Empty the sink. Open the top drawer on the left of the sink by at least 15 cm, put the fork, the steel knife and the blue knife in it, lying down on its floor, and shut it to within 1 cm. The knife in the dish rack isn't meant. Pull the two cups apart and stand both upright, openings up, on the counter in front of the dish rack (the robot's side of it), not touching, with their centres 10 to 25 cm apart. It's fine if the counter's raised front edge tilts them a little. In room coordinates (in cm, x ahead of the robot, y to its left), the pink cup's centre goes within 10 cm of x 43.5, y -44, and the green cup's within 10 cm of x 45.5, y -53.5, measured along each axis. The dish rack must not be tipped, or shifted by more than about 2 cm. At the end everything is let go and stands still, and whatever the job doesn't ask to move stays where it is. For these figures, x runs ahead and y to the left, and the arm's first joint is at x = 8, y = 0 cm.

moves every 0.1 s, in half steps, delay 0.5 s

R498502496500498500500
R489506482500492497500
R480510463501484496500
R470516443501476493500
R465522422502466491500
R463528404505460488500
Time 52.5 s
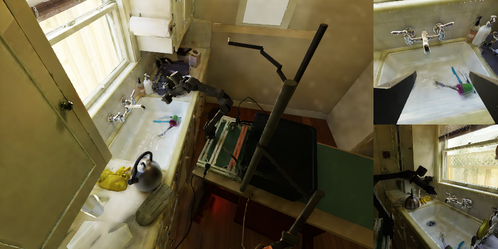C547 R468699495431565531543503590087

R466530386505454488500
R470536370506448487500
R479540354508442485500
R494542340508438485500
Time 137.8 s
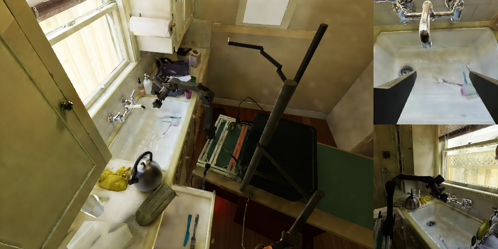C547 R444729510446583516532502595086

R531652591500522500500
R540642575500520500500
R543626560501518499500
R540606545499516499500
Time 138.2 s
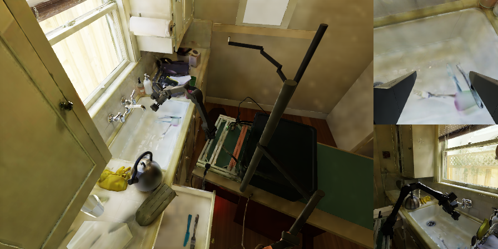C547 R441762536451584525549502587086

R537584534499514499500
R529562524500510500500
R518534513
R506514503
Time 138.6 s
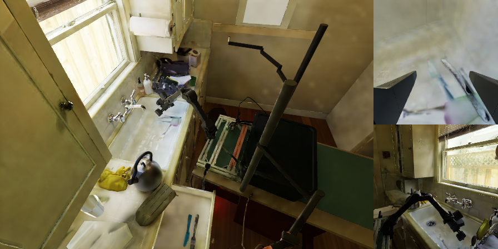C547 R450794553457584532562502578086

hold
hold
hold
hold
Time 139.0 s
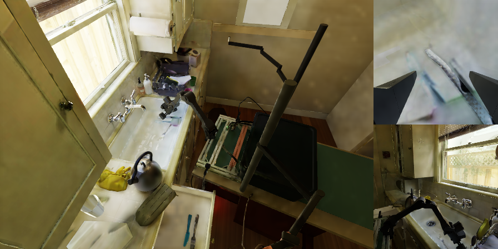C547 R455804556459584534567502575086

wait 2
R500520503500498500500
R505560507500492500500
R506574505500488500500
R504542501500492500500
R499508501
R497496500
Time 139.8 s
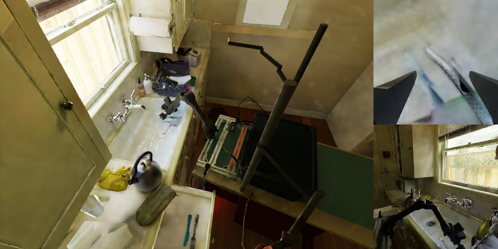C547 R455808557458584534566502575086

hold
hold
hold
R496504502
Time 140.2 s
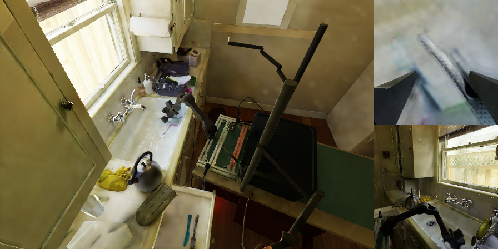C547 R456815557457584532562502578086

R493508502
R497506497498492496460
R504502490497484492460
R509504484495474487460
R510502483495468487482
R509502478495466487500
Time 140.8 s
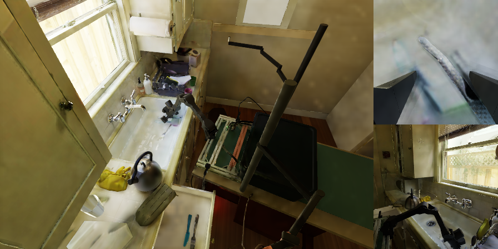C547 R456816557457584532562502578086

R510504477494466486500
R510502477495466485500
R510500480496466486500
R513502480496466486500
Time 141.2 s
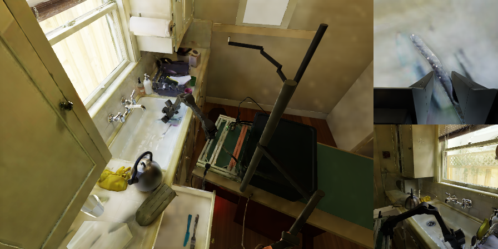C547 R457816554458588522547500588031

R510502480494466486500
R509502484494472489500
R506502487497478492500
R504502496498490496500
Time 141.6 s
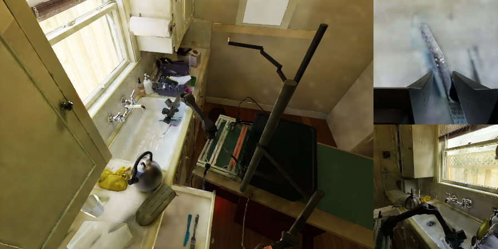C547 R458816551463592511528500596032

hold
R501500499500500500469
R499500499500500500469
R500502500500500500482
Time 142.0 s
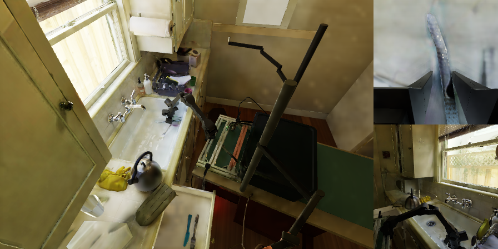C547 R460816548469595500508502600032

R499500501500500500484
R501500499500500500484
R501500499500500500484
R505482480
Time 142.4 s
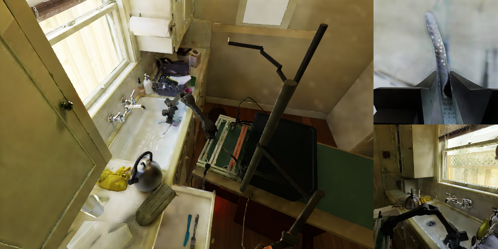C547 R460816548469595500506502600017

R508464461501498499490
R493446434506492500490
R472438418507486501490
R467436408508484500490
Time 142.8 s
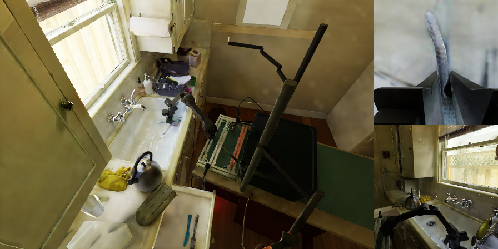C547 R460816547469595500507502600017

R470436408508484500490
R473436408507486501490
R474434406507484501490
R481434405509484502490
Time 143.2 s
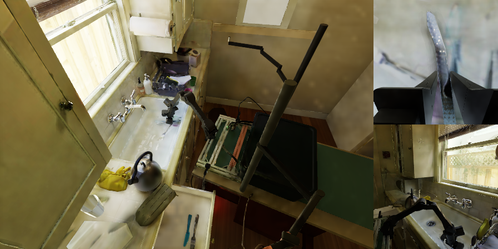C547 R458807536469595501502500600017

R486434406509484502490
R494434405507484501490
R497432408507484501490
R507432406509484502490
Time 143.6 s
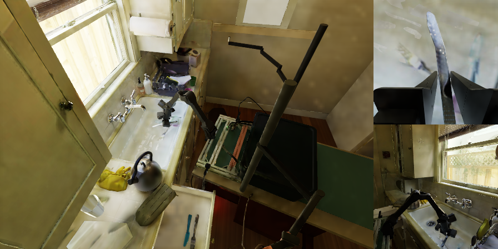C547 R452794517469595502491495599017

R511432407507484504490
R520432410507486504490
R525432410506484503490
R533434411506484503490
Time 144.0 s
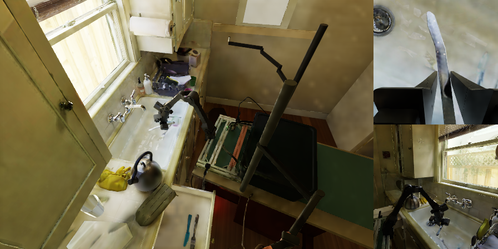C547 R450780499468595504479489597017

R536434413507484504490
R541436413507482504490
R543434414506480505490
R547436416504480504490
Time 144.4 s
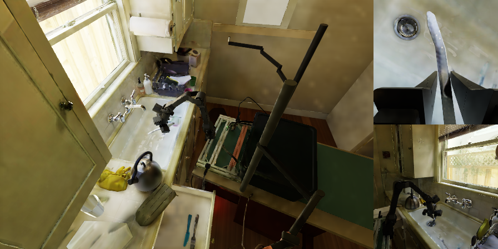C547 R454766480465594505469483594017

R547436418506480505490
R548436417505478507490
R550436416505474507490
R551436417503474506490
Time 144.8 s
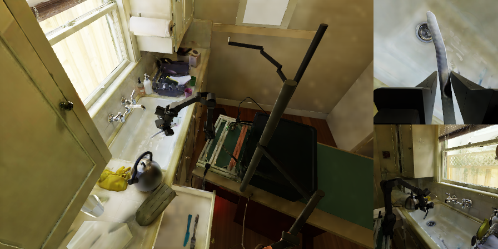C547 R461752462462593504457479588017

R553436418503472506490
R553436418502472507490
R554436417502472507490
R554436420502470507490
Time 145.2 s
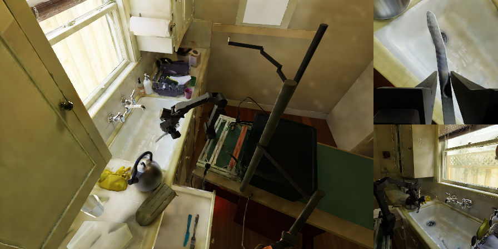C547 R471740445458591501445474579017

R554436420502470507490
R554438420502470507490
R556436418500470508490
R556438418499470507490
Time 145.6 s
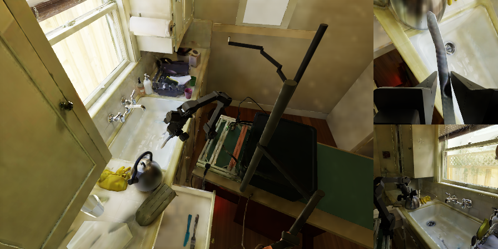C547 R481727428455589494431470566017

R554438417499472507490
R556438418499472507490
R556436418499472507490
R556436418497474506490
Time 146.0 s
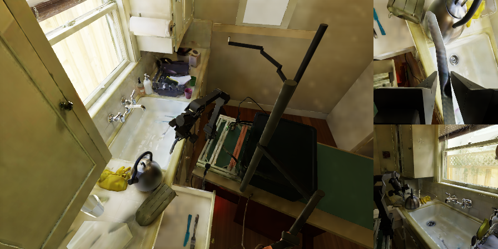C547 R492714411453587485420466550017

R556436418496476507490
R556438418496478507490
R553438418496478507490
R544450434497482506490
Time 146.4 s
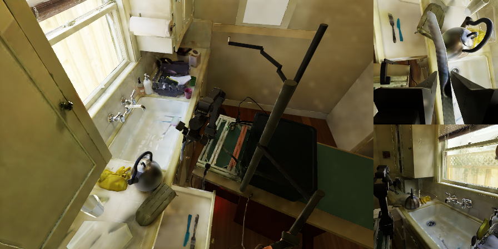C547 R504702394453585475414462533017

R533460452497486503490
R516480477499492501490
R504494493
hold
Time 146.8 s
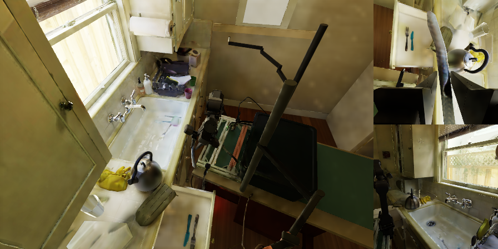C547 R515689377454582465411459520017

hold
hold
R500502494
R495512476500502500490
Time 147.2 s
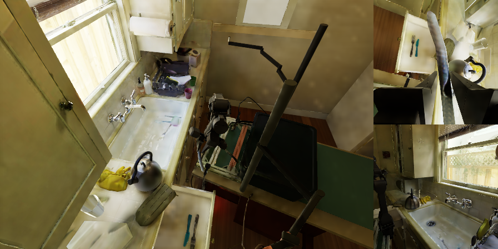C547 R519685371455581462411457514017

R490530448501504499490
R484550423501506496490
R478568405501506496490
R475588391501508496490
R472608382501508496490
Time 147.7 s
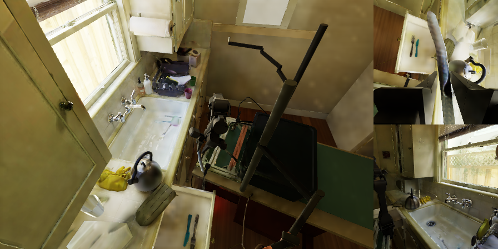C547 R519686369455581462411457514017

R466630380501510496490
R462650381500510494490
R461670389501512493490
R460684404503512494490
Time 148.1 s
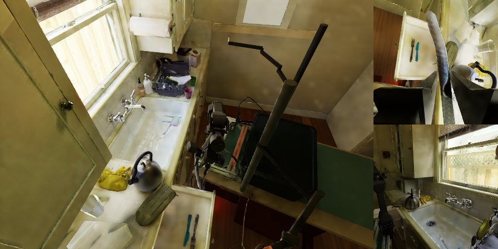C547 R514702348456583466410460518017

R462692420503510494490
R466698434500510494490
R467698453500512494490
R472692472501510493490
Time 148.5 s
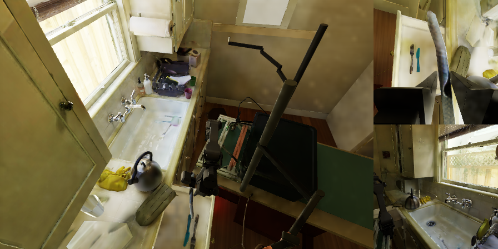C547 R508730328457585469410463524017

R477680487503508494490
R480664498501508496490
R486642506500508497490
R491614510500506497490
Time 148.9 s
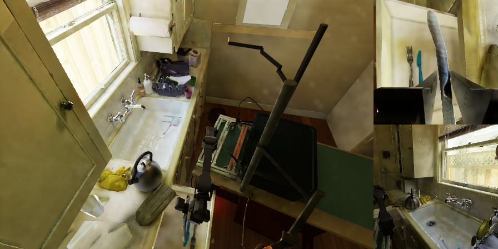C547 R501770316457587474411465530017

R493582510
R497548506499504499490
R499518501
hold
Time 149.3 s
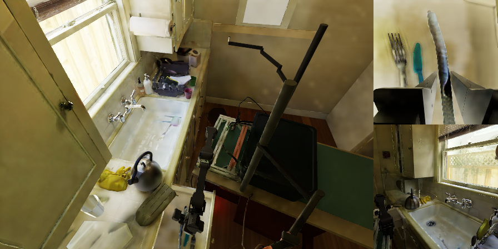C547 R497804316459589478412468535017

hold
hold
hold
hold
